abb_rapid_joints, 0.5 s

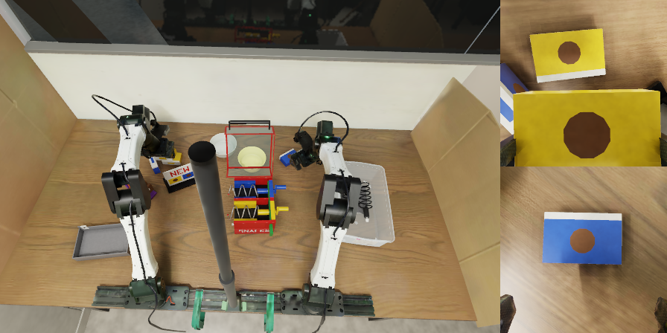R joints -4 130 107 -44 -19 -38, 536 -240 79, 39 30 -87, 60 -80 -1, 91. L joints 10 134 128 -72 12 16, 498 308 114, 22 -16 -96, -12 -98 13, 76. Camera -112 -36 1008, 54 0 -84, 3 -100 2
T_ROB_R: MoveAbsJ [-4.5,129.5,107.5,-44.2,-19.0,-37.8], vmax, fine, tool0;
T_ROB_R: g_MoveTo 91.4;
T_ROB_L: MoveAbsJ [9.9,133.9,128.1,-72.2,11.8,16.1], vmax, fine, tool0;
T_ROB_L: g_MoveTo 76.1;

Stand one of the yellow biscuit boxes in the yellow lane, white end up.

T_ROB_R: g_MoveTo 92.5;
T_ROB_L: MoveAbsJ [9.0,135.8,146.3,-92.7,21.5,-1.8], vmax, fine, tool0;
T_ROB_L: g_MoveTo 35.2;
